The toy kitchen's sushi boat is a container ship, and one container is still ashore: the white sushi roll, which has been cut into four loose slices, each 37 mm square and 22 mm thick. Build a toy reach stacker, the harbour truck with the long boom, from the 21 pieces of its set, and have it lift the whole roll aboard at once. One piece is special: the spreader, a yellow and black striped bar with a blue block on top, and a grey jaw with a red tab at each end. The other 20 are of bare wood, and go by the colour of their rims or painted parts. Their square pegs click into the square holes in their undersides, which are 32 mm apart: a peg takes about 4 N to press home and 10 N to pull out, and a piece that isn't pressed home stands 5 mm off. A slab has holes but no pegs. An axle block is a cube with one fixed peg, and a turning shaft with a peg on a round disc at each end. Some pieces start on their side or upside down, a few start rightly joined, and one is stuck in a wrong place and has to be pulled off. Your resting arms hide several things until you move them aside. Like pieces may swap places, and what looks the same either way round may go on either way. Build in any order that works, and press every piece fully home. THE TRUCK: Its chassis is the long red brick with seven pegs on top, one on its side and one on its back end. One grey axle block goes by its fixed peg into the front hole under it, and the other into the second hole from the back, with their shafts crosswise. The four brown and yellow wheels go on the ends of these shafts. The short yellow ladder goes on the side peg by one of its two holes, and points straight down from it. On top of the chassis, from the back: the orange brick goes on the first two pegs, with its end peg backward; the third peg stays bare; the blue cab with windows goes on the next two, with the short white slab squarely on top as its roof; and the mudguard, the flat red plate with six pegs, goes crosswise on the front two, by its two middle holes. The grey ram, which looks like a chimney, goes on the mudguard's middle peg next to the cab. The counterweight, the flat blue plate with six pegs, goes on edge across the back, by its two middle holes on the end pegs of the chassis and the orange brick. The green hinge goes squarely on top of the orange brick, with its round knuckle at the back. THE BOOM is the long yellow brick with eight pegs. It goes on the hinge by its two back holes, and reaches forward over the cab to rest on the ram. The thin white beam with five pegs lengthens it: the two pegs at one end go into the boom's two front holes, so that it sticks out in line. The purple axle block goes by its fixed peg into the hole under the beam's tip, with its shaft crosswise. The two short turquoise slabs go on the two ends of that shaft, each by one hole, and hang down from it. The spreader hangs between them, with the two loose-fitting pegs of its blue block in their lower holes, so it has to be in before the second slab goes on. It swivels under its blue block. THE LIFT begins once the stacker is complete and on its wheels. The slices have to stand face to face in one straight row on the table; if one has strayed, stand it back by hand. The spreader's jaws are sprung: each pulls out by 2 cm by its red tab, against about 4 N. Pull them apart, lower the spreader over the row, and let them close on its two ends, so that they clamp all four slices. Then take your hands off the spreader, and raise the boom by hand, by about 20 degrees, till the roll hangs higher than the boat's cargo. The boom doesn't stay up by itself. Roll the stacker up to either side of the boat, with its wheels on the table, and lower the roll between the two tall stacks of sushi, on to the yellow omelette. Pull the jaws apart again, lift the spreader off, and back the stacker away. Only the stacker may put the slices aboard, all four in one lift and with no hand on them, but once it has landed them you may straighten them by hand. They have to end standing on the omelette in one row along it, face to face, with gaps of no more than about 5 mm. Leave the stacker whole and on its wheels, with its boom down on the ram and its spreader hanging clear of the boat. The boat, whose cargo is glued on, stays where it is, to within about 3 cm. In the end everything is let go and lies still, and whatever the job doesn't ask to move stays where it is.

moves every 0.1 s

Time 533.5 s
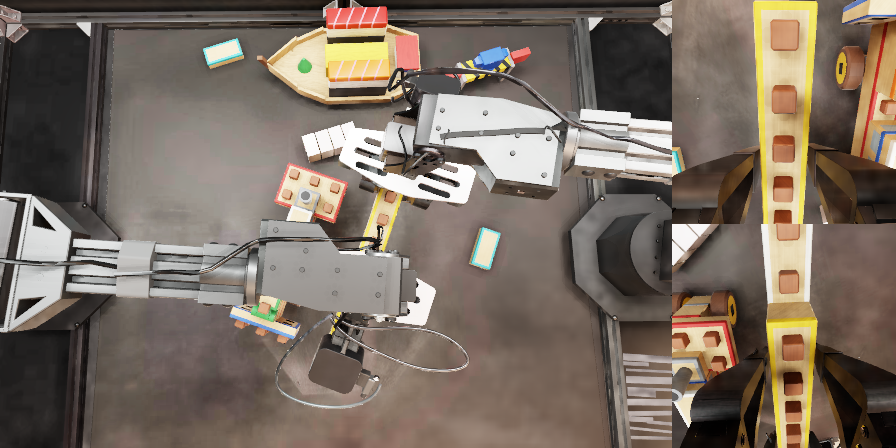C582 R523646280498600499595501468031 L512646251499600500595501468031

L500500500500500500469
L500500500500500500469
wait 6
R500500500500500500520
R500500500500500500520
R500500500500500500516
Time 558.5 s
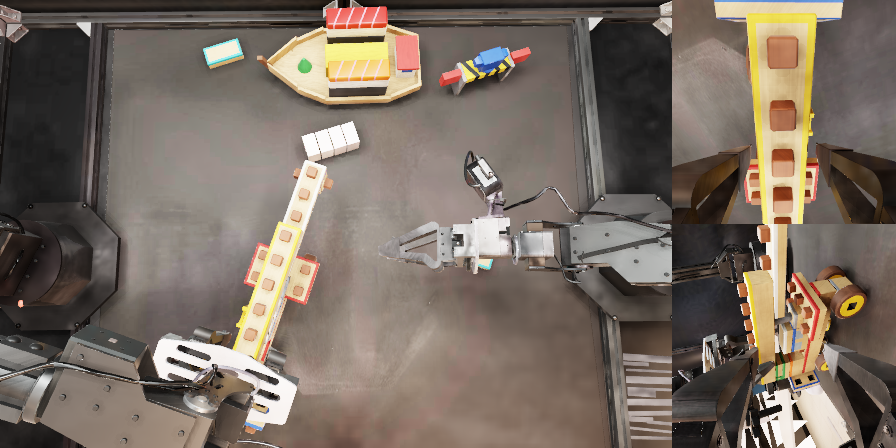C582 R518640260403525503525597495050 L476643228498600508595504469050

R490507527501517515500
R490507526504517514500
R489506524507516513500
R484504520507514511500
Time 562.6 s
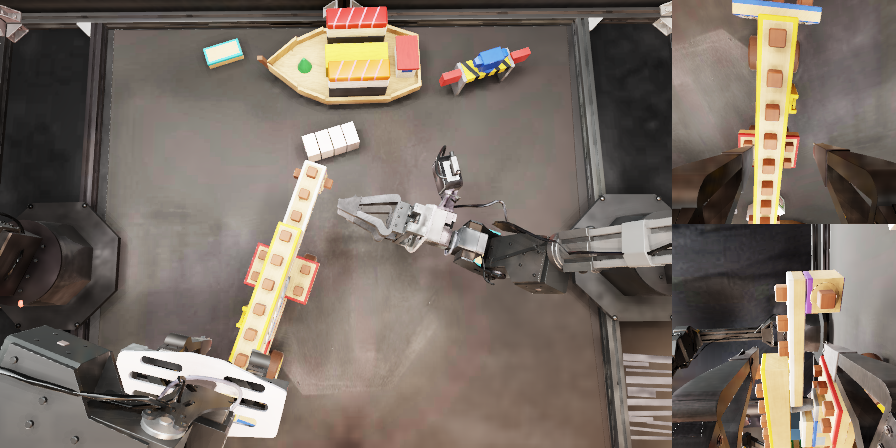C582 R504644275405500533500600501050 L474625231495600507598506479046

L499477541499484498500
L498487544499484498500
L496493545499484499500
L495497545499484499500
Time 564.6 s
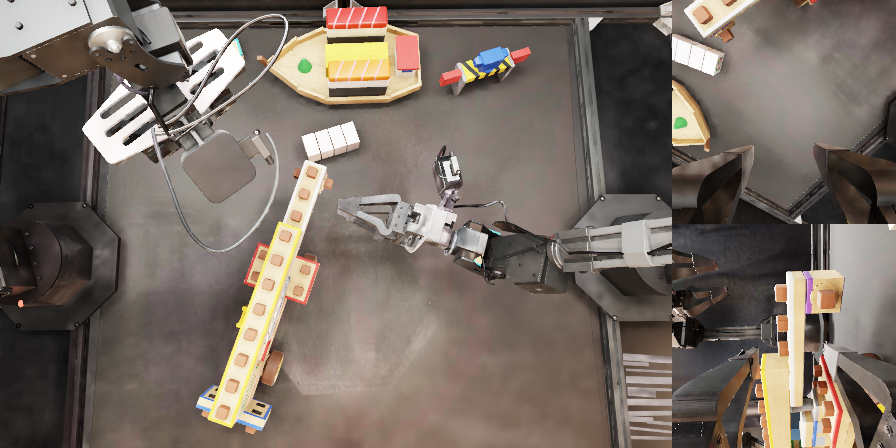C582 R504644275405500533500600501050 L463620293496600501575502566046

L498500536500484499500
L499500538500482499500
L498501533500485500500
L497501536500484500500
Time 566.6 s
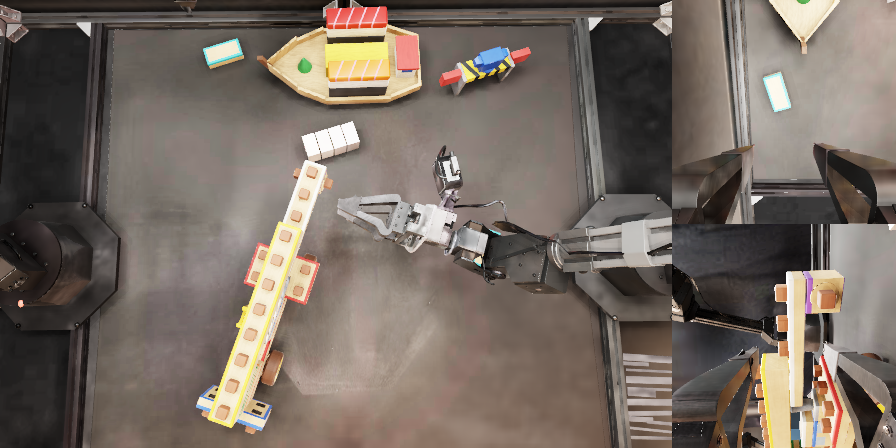C582 R504644275405499533500600501050 L455633346499600499494501600046

L497540512501485499500
L497543509500487499500
L497543507500487499500
L496543506500488500500
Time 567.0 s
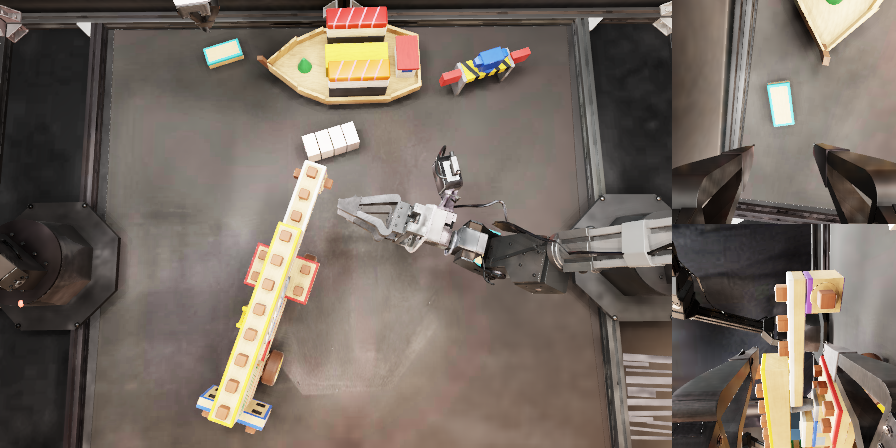C582 R504644275405499533500600501050 L456647348500600500479500598046

L497529504501492500500
L497525504501494500500
L497524504501494500500
L497524504500494500500
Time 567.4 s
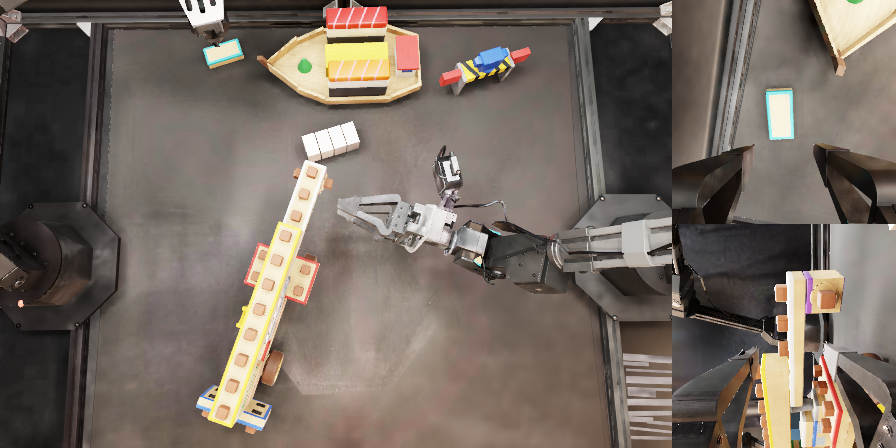C582 R504644275405499533500600501050 L456656347501600500472500596046

L497521504500495500500
L497516505501496500500
L497513505501497500500
L496512505
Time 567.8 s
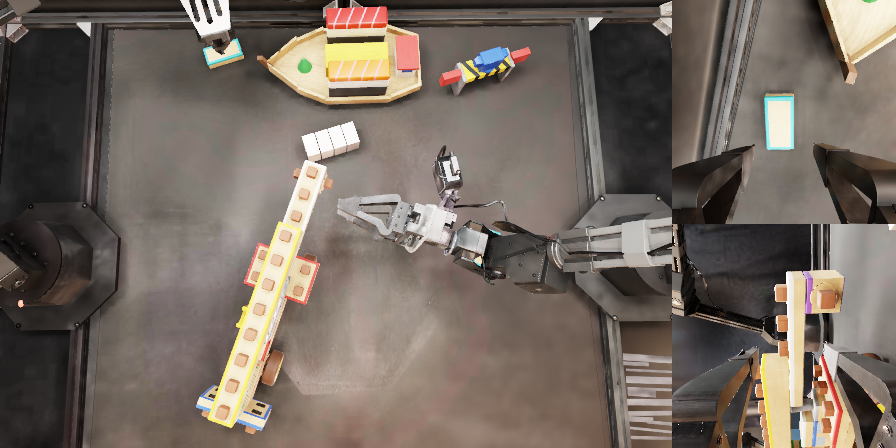C582 R504644275405499533500600501050 L456661347501600500469500595046

L496511505
L496510505
L496511504
L496511505
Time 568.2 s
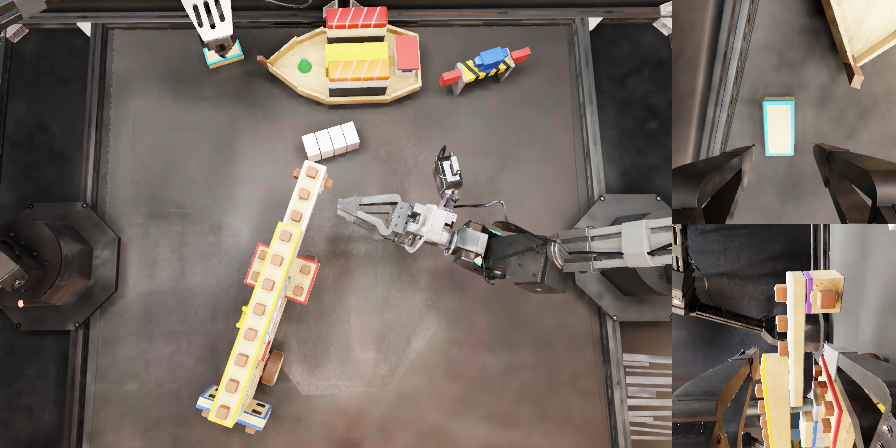C582 R504644275405499533500600501050 L456664347501600500469500595046

L496508505
L496505505
L495503505
L496502505
L495502505
L496502504
L496502505
L496502505
L496502505
L496502505
L496502505
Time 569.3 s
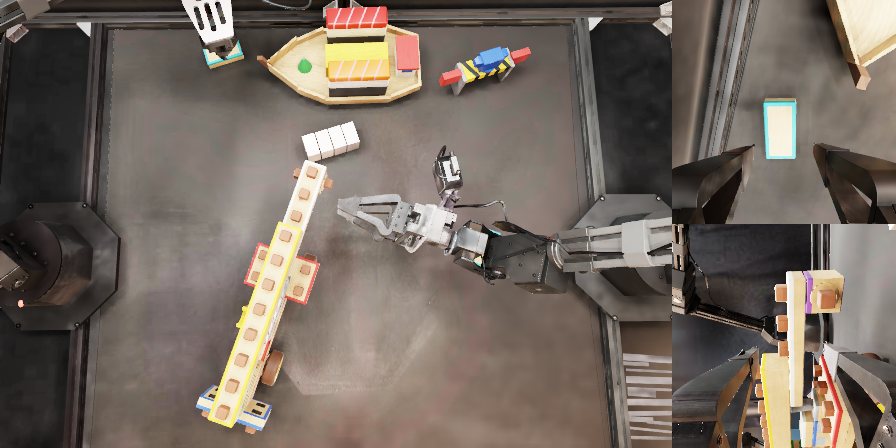C582 R504644275405499533500600501050 L456665348501600500468500595046

L497501504
L498501502
hold
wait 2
R493501502 L500506501
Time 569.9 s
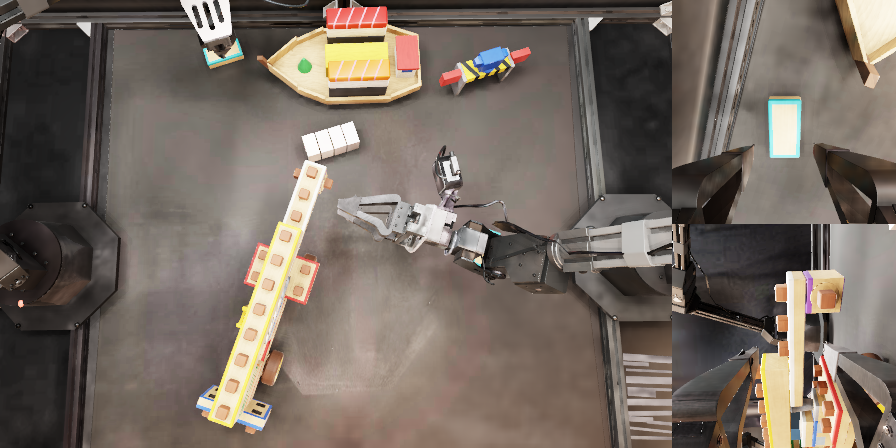C582 R504644275405499533500600501050 L455665349501600501468499595046

R486502502 L500512501
R481502505 L500517500
R481501505500499500500 L500517500
R483500506 L499515500
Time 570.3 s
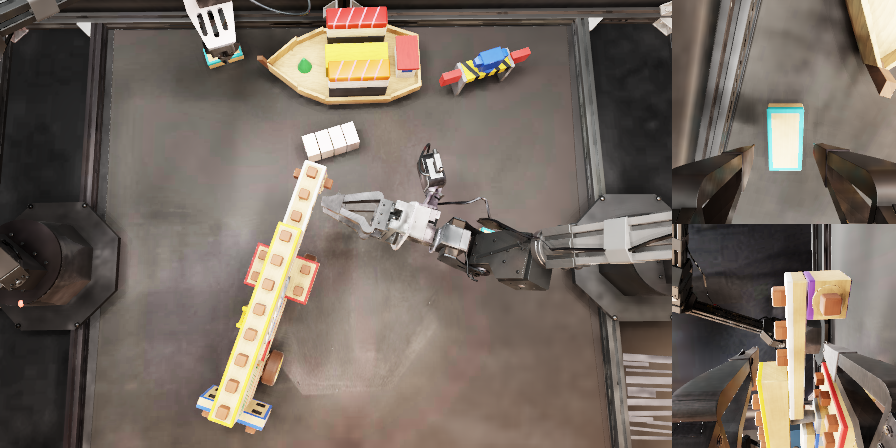C582 R498645276405500532500600500050 L455671349501600501468499595046

R486501505 L499512500
R489500504 L499510500
R490499503 L499509499
R491499503 L500508499
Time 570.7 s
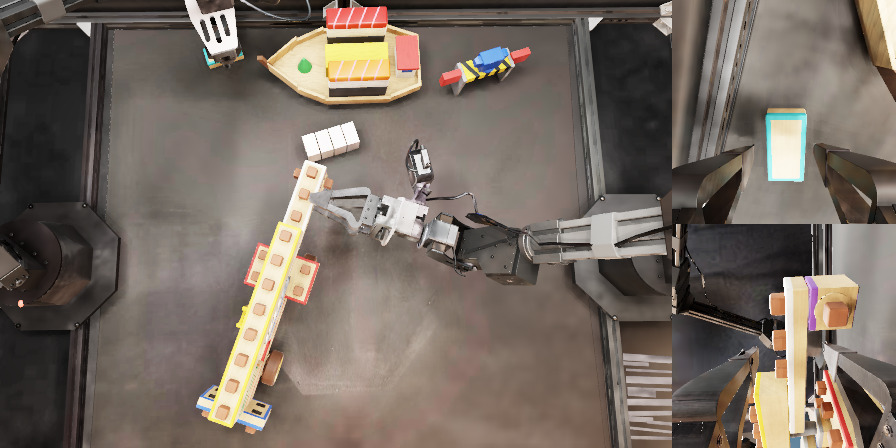C582 R495645277405500532500600500050 L455674349501600501468499595046

R491499503 L500508499
R491499504 L500508499
R493499503 L500506499
R496499502 L500503499
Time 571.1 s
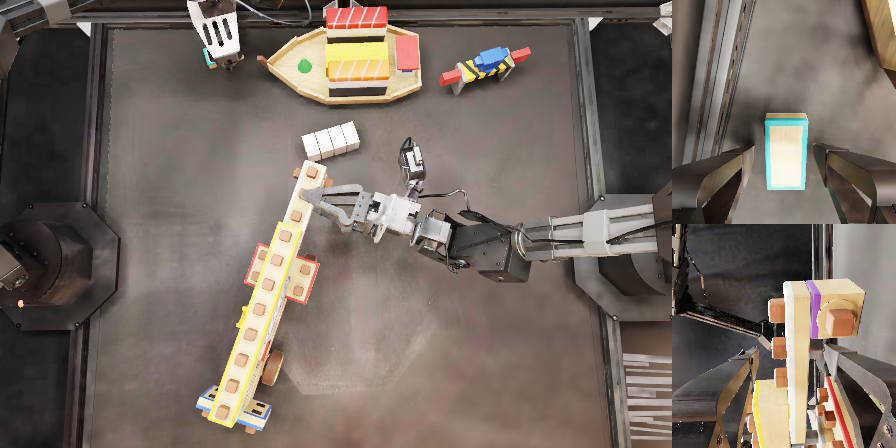C582 R492645278405500532500600500050 L455676349501600501468499595046

R497499501
R498499500
R498498500
R498498500
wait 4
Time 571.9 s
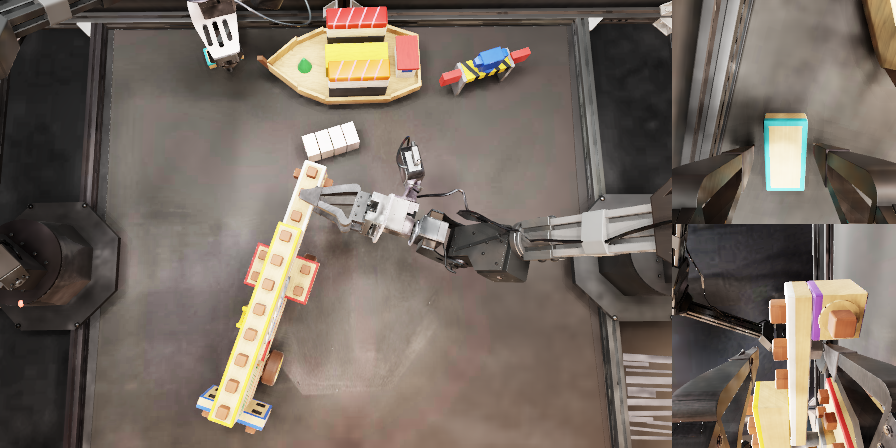C582 R492645278405500532500600500050 L455677349501600501468500595046

R500499500500500500460 L500500500500500500460
R500500500500500500460 L499500500500500500460
R500500500500500500465 L499500500500500500469
R500500500500500500475 L500499500500500500470
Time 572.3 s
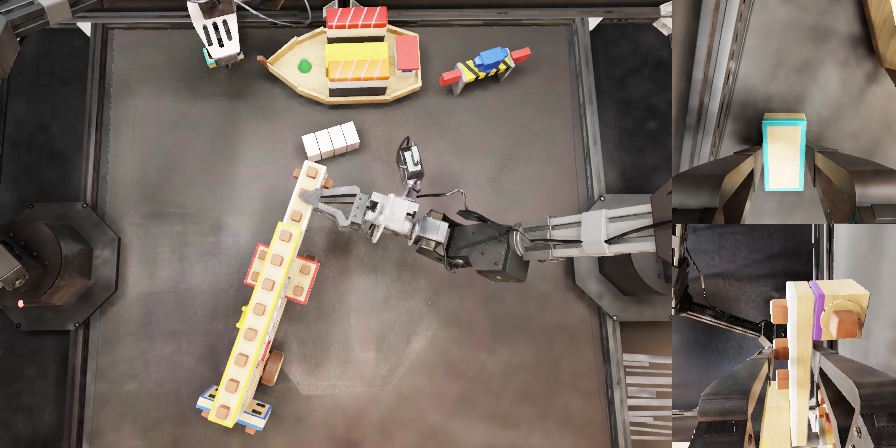C582 R492645278405500532500600500026 L455677349501600501468500595031

R500500500500500500475 L500499500500500500470
R501500500500500500475
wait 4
L500492500
L500483500
L501470501503500499490
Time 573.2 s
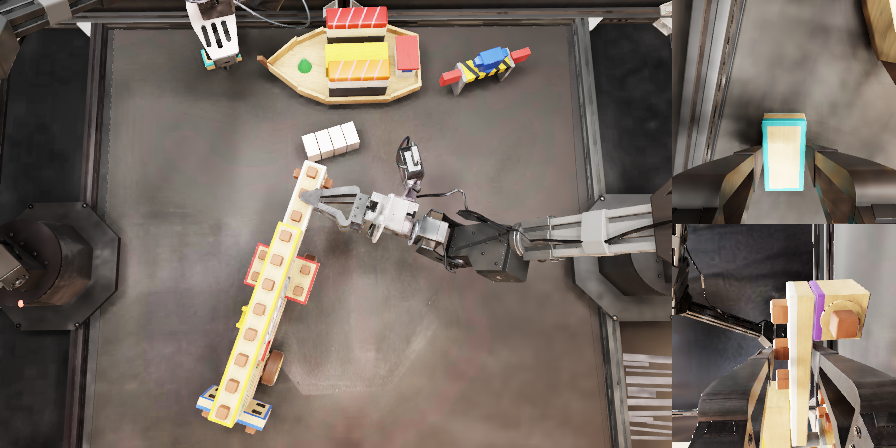C582 R492645278405500532500600500026 L454676347499600499467501595031

L503458504508500496490
L504454507515501494490
L505457505520503492490
L507464499521505492490
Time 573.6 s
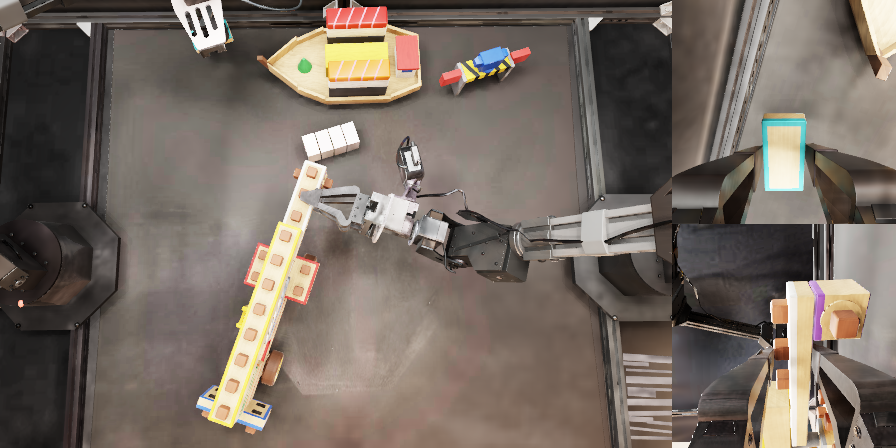C582 R492645278405500532500600500026 L453664349504599515467487594031

L509468494522506491490
L511476487521508491490
L512482481520511491490
L513487478519512490490
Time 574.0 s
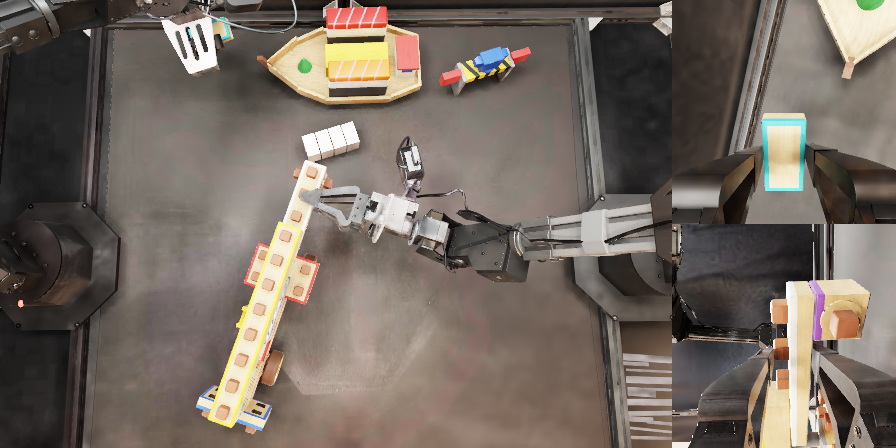C582 R492645278405500532500600500026 L455657345515592537474468591031

L513488477518513489490
L513490477516513488490
L512492477515513487490
L512493479512513487490
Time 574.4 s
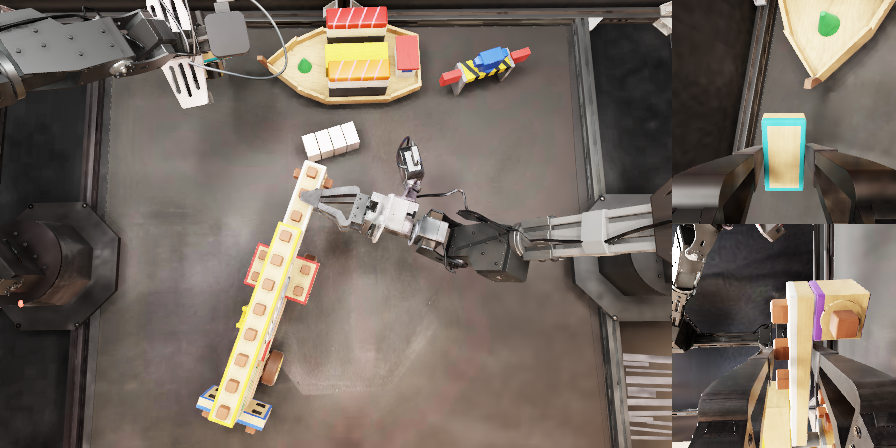C582 R492645278405500532500600500026 L459655337532580550481454587030

L512494480510512487490
L510495483508510488490
L510497483506510489490
L510496483505510488490
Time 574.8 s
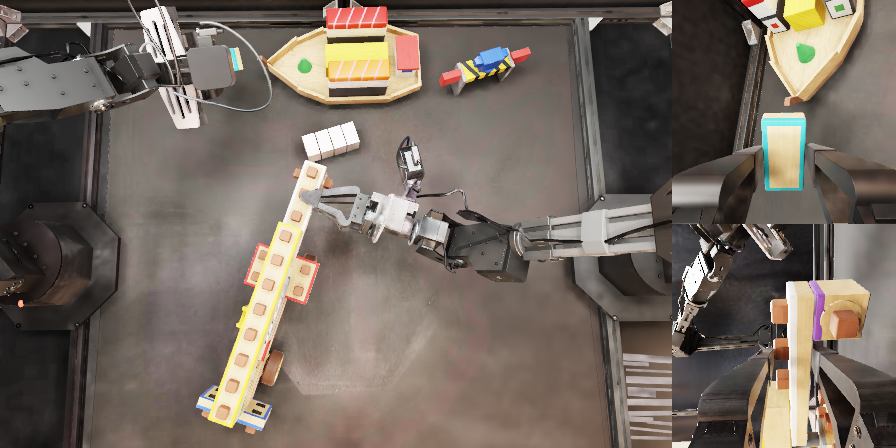C582 R492645278405500532500600500026 L461654332549570552485448584030

L509496484505509488490
L507497486503508488490
L507497486502508489490
L506498483501511488490
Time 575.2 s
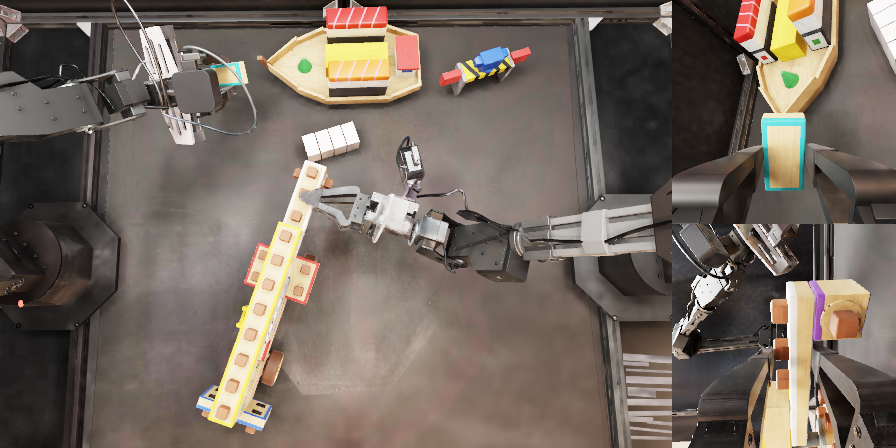C582 R492645278405500532500600500026 L464653326563560549486447584030

L508498478500513485490
L509498476498513483490
L509498475496513483490
L508500475493513483490
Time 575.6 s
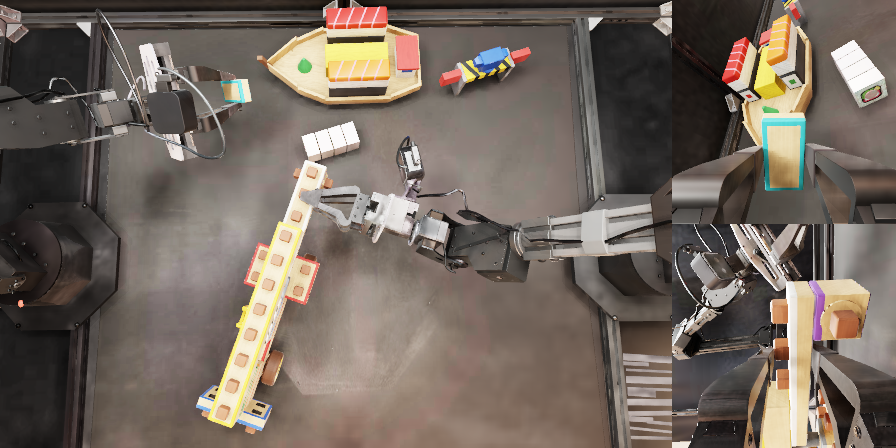C582 R492645278405500532500600500026 L467652318581546537489450586030

L507503475490513484490
L507503476488513485490
L507502475488513486490
L507503476487512487490
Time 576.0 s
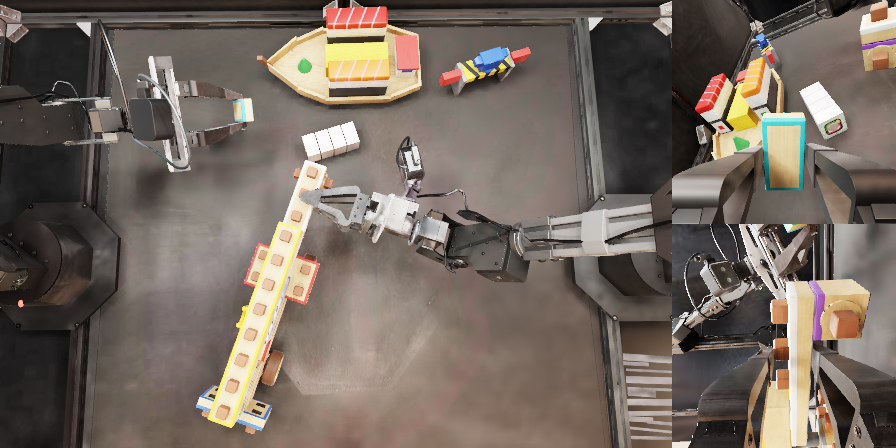C582 R492645278405500532500600500026 L470651310593533518495462592030

L507503476485512488490
L506503477484513488490
L506503478485513489490
L507501480485513489490
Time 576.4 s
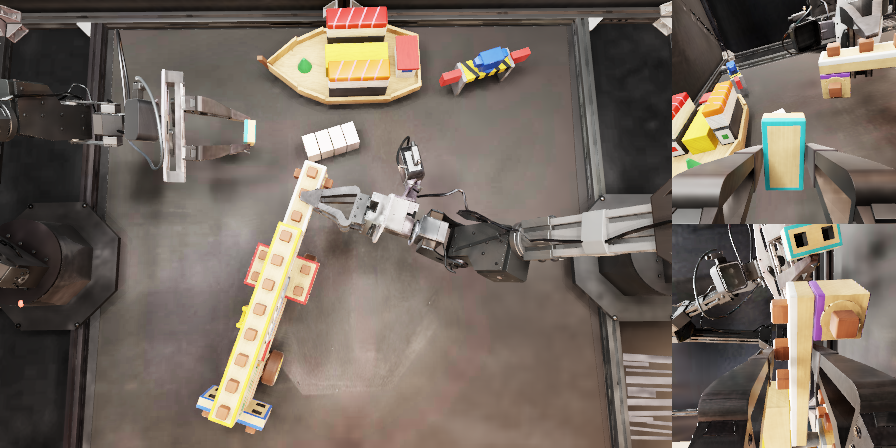C582 R492645278405500532500600500026 L473652302598521499506478597030

L508500480485513489490
L509500480485514490490
L509501480486515491490
L511502481488514492490
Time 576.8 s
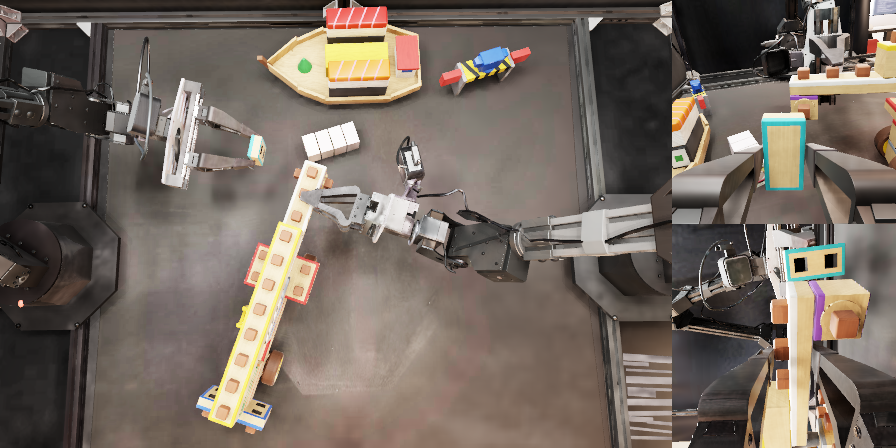C582 R492645278405500532500600500026 L475652295598508480520493598030

L512503483490513493490
L513504484492512495490
L509503488495508497490
L508503492497504498490
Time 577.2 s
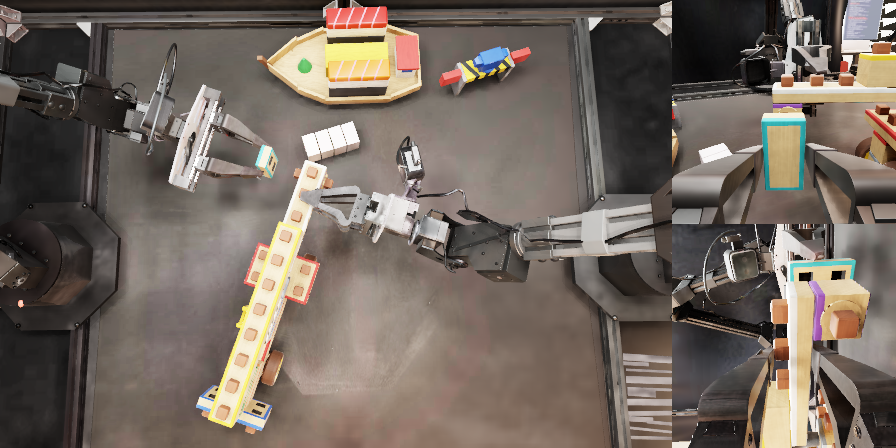C582 R492645278405500532500600500026 L479652292595501469531499595030

L508503494
L509504494
L509504494
L509504494
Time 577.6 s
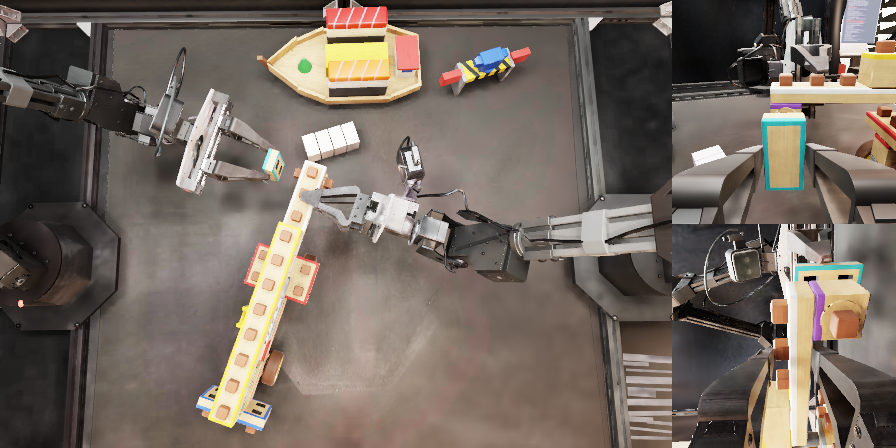C582 R492645278405500532500600500026 L481653291595500469531500595030

L509504494
L506503495
L504502497
L502502498
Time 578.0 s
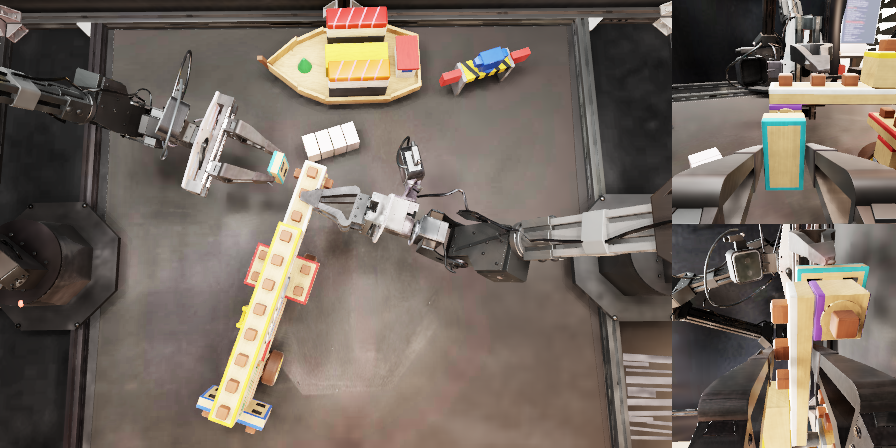C582 R492645278405500532500600500026 L483654290595499469531500595030

L502502497
L502502497
L502502497
L501502496
L502501497
L502501497
L502501497
L501501497
L501501497
L501501497
L501501497
L501501497
L501501497
L501501498
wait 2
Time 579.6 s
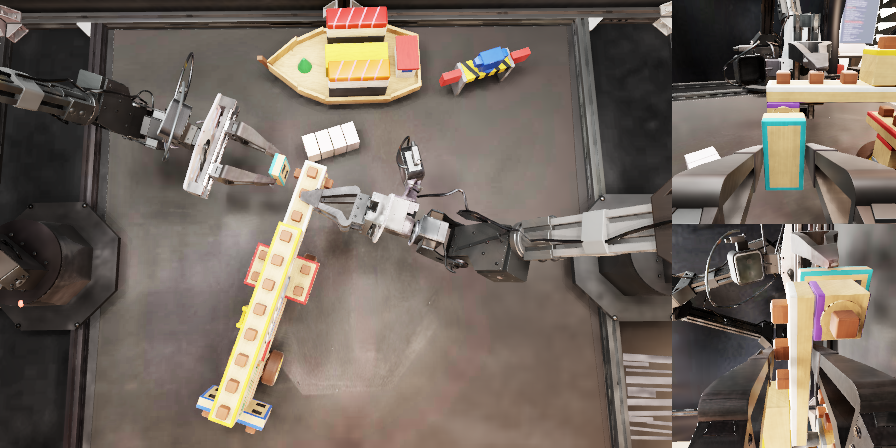C582 R492645278405500532500600500026 L483654290595499468532500595030

hold
L502500500
L503500499
L504501499
L504501499
L503501499501500500490
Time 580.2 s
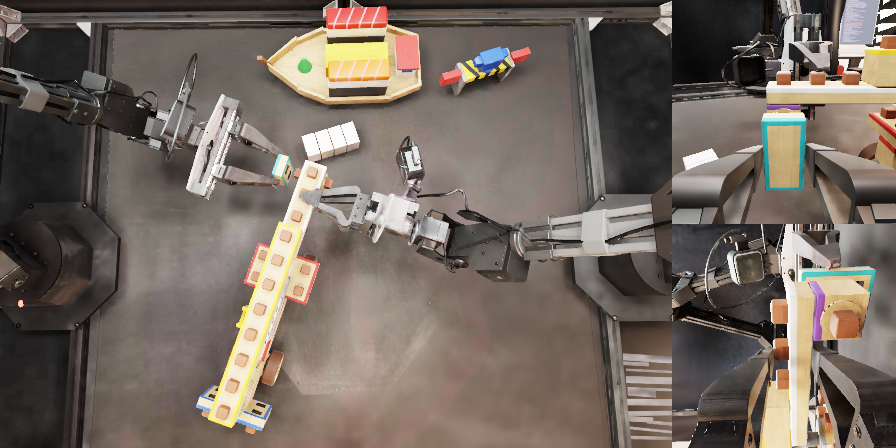C582 R492645278405500532500600500026 L484654289595499468532500595030

L503502499
L504502499
L504502499
L502502500
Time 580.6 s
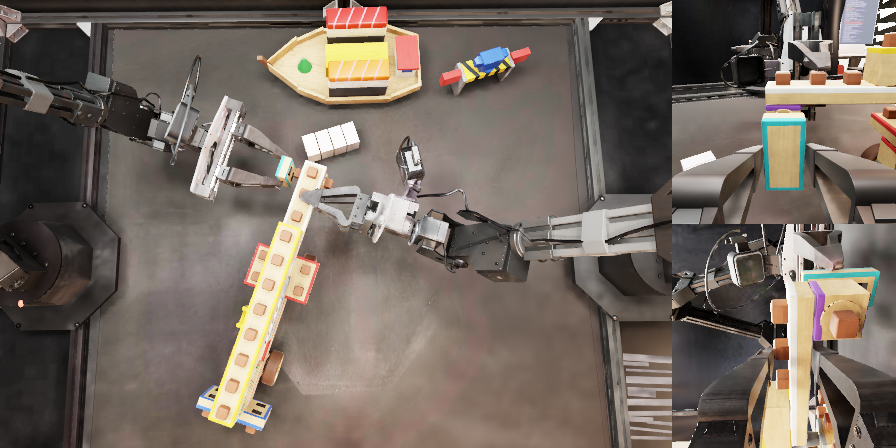C582 R492645278405500532500600500026 L486655289595499468532500595030

L501501500
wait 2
L501501500
L502501500
L503501499
L503501499
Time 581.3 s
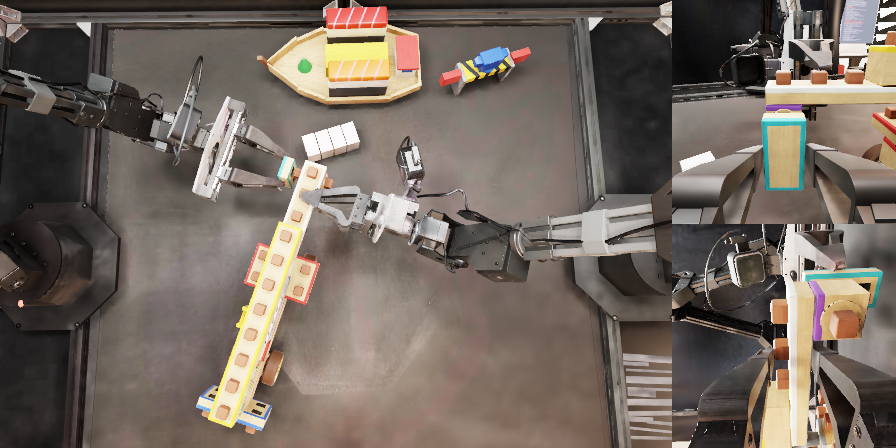C582 R492645278405500532500600500026 L486655289595499468532499595030

L502500500
L502501500
L502501500
L502501499
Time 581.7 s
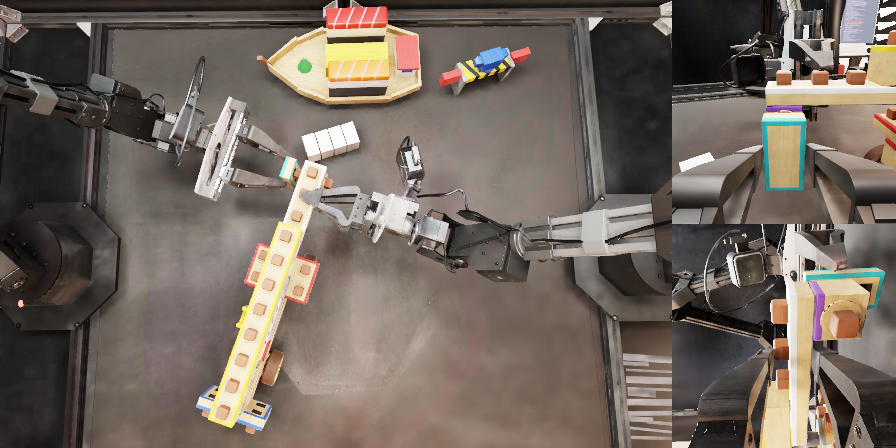C582 R492645278405500532500600500026 L487655288595499468532499595030

L503500499
L502501499
L503501499
L502501500
